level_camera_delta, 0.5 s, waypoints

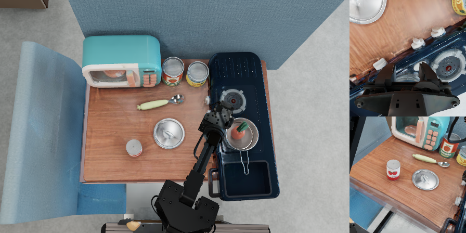R 174 822 209, 12 99 12, 42 -16 89, 36. Camera 911, 6 96 26, 100 -6 0

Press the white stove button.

R520498520488511508500
